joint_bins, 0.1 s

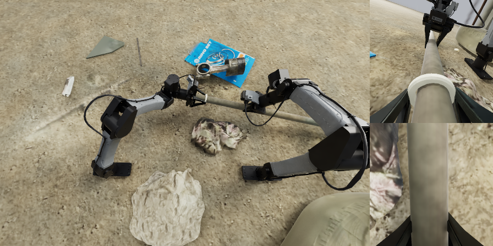R joints 2 101 76 -60 -25 -77, 334 -314 107, 6 43 -90, 99 -17 -1, 33. L joints -39 141 96 34 60 -9, 373 -86 129, -16 -98 -9, -94 12 32, 54. Camera 51 0 722, 30 2 -96, 2 -100 -1

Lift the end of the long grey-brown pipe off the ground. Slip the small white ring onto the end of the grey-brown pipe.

128 128 128 128 128 128 0 127 129 130 128 127 134 35
